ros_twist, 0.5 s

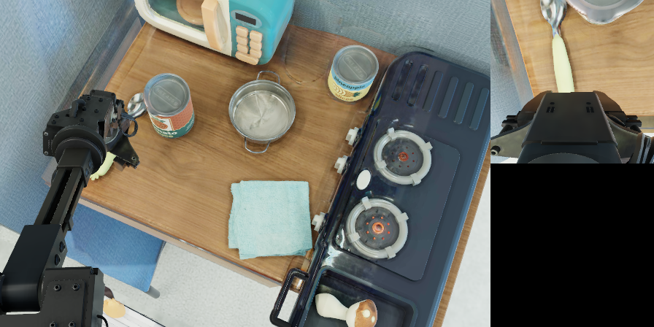R 253 166 68, 1 18 -98, -12 -98 -18, 40. Camera 103 -118 771, 29 15 -94, 44 -90 0

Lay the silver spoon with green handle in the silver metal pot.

twist: {linear: {x: 0.002, y: 0.017, z: -0.029}, angular: {x: 0.02, y: 0.00, z: 0.11}}
gripper: {position: 0.040}
